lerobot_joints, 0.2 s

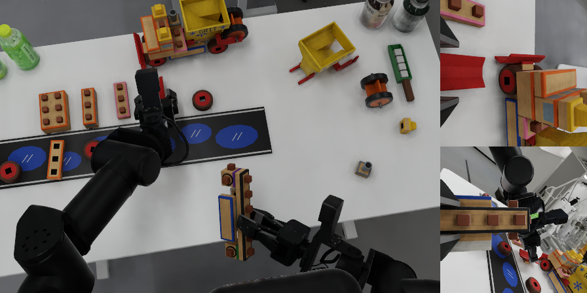R joints -7 -57 76 -119 -71 -24 -6, 287 -30 146, 63 73 -24, 41 -59 -70, 31. L joints -48 20 -77 -55 81 9 35, 637 130 35, 76 0 -65, 0 -100 0, 58. Camera 140 51 1113, 30 -5 -95, -16 -99 0
{"right_j1.pos": -6.7, "right_j2.pos": -56.6, "right_j3.pos": 75.6, "right_j4.pos": -119.4, "right_j5.pos": -71.2, "right_j6.pos": -23.6, "right_j7.pos": -6.5, "right_grip.pos": 29, "left_j1.pos": -48.2, "left_j2.pos": 19.8, "left_j3.pos": -76.6, "left_j4.pos": -54.5, "left_j5.pos": 81.2, "left_j6.pos": 9.1, "left_j7.pos": 34.8, "left_grip.pos": 54}

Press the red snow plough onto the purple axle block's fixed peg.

{"right_j1.pos": -6.7, "right_j2.pos": -56.6, "right_j3.pos": 75.6, "right_j4.pos": -119.4, "right_j5.pos": -71.2, "right_j6.pos": -23.6, "right_j7.pos": -6.5, "right_grip.pos": 0, "left_j1.pos": -48.7, "left_j2.pos": 18.3, "left_j3.pos": -76.7, "left_j4.pos": -51.5, "left_j5.pos": 81.0, "left_j6.pos": 9.0, "left_j7.pos": 33.6, "left_grip.pos": 54}
